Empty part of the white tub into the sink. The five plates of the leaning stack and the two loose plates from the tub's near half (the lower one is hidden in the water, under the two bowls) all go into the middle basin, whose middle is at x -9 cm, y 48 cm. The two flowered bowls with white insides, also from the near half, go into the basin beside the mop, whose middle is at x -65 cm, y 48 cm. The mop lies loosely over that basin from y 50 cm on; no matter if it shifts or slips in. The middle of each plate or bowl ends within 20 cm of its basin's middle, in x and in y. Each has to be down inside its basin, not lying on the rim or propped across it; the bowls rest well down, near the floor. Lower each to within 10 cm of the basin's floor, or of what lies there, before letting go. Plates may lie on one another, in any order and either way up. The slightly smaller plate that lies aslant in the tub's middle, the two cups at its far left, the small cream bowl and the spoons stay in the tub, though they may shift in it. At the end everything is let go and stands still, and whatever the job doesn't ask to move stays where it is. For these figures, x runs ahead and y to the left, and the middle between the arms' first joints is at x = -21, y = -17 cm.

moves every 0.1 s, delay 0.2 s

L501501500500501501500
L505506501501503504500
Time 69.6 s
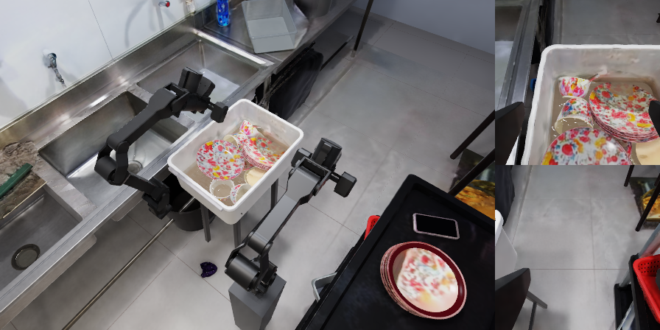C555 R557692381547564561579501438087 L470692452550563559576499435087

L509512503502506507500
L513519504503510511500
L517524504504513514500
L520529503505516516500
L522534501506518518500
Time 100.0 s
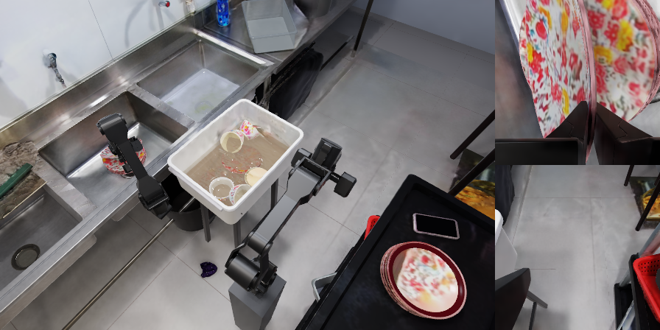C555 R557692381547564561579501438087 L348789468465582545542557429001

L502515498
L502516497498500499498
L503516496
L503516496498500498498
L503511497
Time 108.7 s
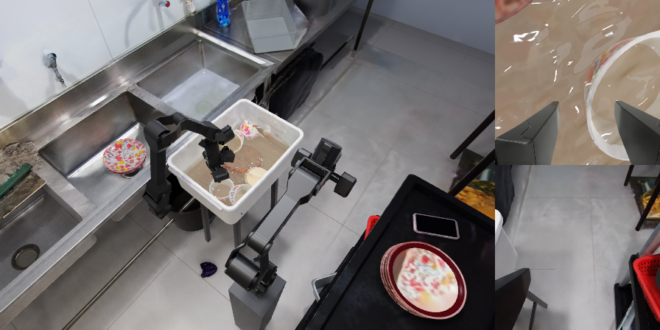C555 R557692381547564561579501438087 L464772421508596473534472410038

L501508498
L501505498
L500504498
L500503499
L501503499
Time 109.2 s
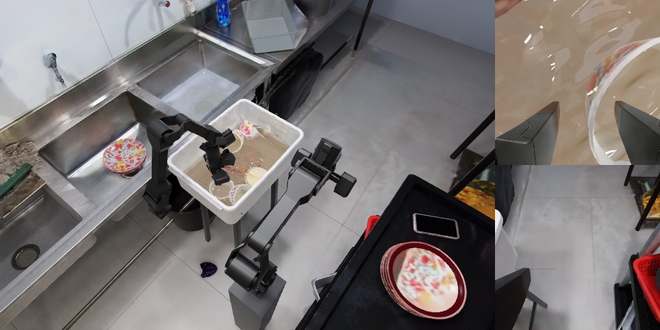C555 R557692381547564561579501438087 L465776420508596473534472410038

L501502499
L500500499499500500461
L500499500500500500461
L500500499500500500476
L500500500
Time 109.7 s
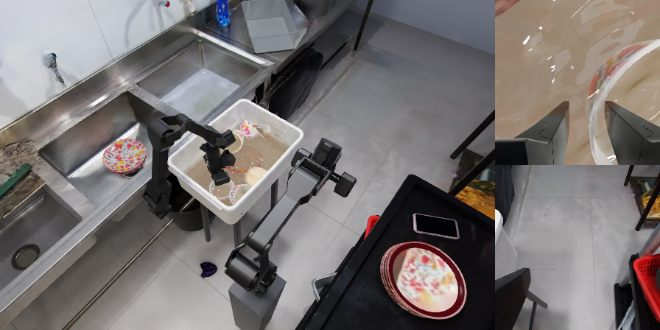C555 R557692381547564561579501438087 L465777420508596473534472410014

L500498500
L499496500
L499491500
L501488501
L501486501
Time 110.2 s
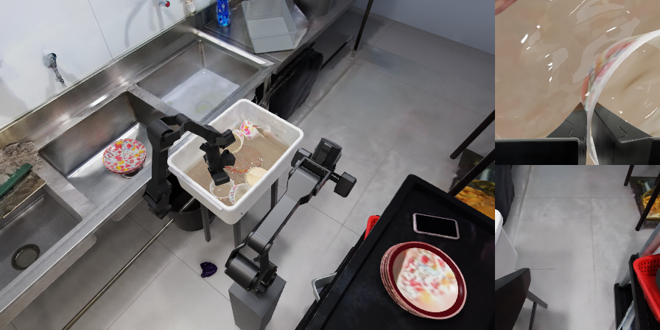C555 R557692381547564561579501438087 L465776420508596473534472410000

L500486500
L501491500
L501496500
hold
hold
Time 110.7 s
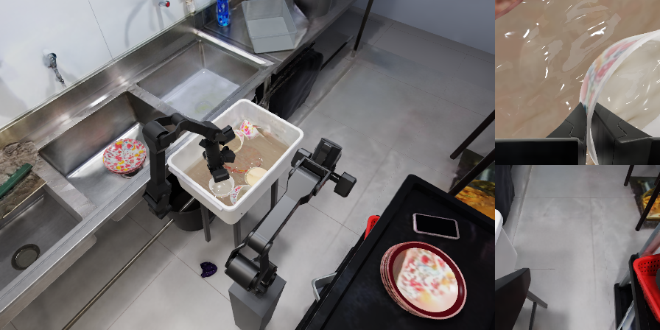C555 R557692381547564561579501438087 L465771420507596473534472410000

L502492502501500498499
L506473507503499495499
L509448512506498492499
L508427511508498490499
L502415506510497488499
L494413497510497488499
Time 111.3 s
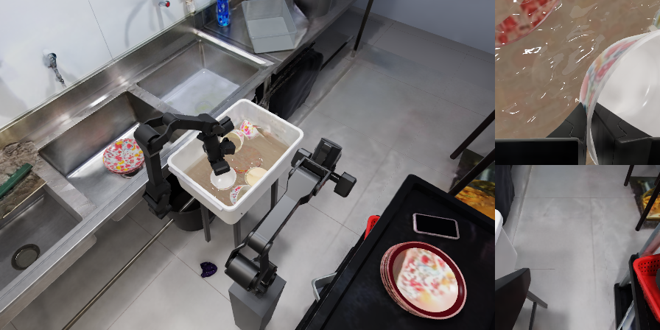C555 R557692381547564561579501438087 L468757423516597479534475409000

L487420489509498489499
L486436486508499491499
L489461488505499495499
L495485494502499498499
L499497498
